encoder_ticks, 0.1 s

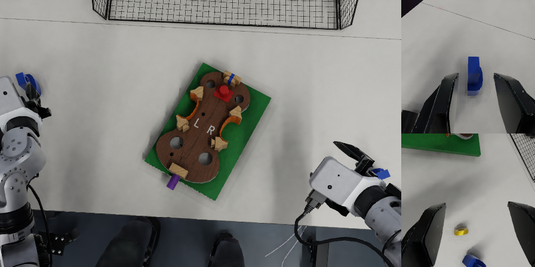R joints -69 -105 75 -16 51 1 31, 296 -207 148, 56 46 -70, 83 -35 43, 60. L joints -17 31 29 -19 -55 63 45, 320 341 92, 71 49 -51, 57 -82 0, 32. Camera 144 -33 823, 22 5 -97, 21 -98 0
1267,853,2900,1863,2627,2061,2403,60,1854,2401,2379,1831,1425,2763,2556,32

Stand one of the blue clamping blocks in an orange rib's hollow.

1301,801,2937,1877,2746,2007,2369,60,1854,2401,2379,1831,1425,2762,2556,32
